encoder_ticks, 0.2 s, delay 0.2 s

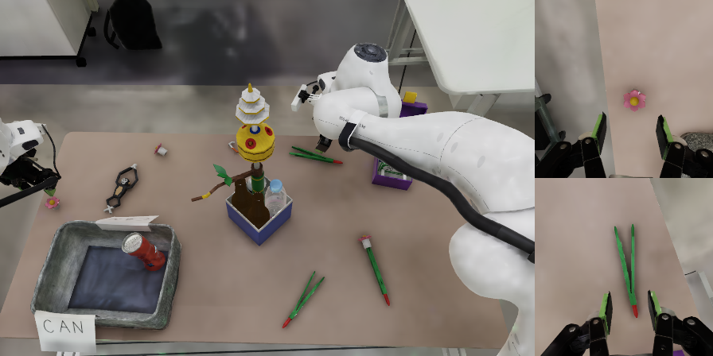R joints 8 26 12 -95 3 128 -50, 661 -177 84, 7 16 -99, 93 -36 1, 46. L joints -1 3 18 -125 0 128 25, 520 563 91, 0 2 -100, -12 -99 -2, 61. Camera 28 -5 952, 51 -2 -86, -2 -100 0
2139,2348,2179,963,2079,3502,1483,46,2033,2085,2252,631,2051,3505,2335,61

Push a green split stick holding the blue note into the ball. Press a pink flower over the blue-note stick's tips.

2140,2357,2181,970,2074,3501,1474,45,2033,2085,2252,631,2051,3505,2335,61
